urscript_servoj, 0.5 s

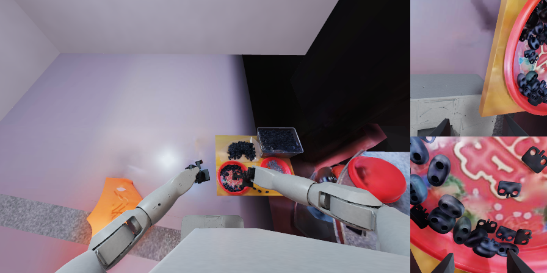R joints -31 -33 89 59 -8 -31 27, 387 -223 58, -2 0 -100, 99 -17 -2, 38. L joints 9 24 -50 -70 91 36 -29, 397 52 122, 7 -37 -93, 17 -91 38, 38. Torso joints -169. Base. Camera 161 59 1106, 49 0 -87, 0 -100 0
servoj([-0.5329, -0.5823, 1.5589, 1.0357, -0.1478, -0.5451, 0.4796]) # right
rq_move(146) # right
servoj([0.1544, 0.4162, -0.8735, -1.2234, 1.5844, 0.6260, -0.5147]) # left
rq_move(149) # left
set_torso([-0.169])
set_base([0.000, 0.000, 0.0000])

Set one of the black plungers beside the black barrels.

servoj([-0.5844, -0.4933, 1.6096, 0.9280, -0.0200, -0.4423, 0.5567]) # right
rq_move(143) # right
rq_move(146) # left
set_base([0.000, 0.000, 0.0002])
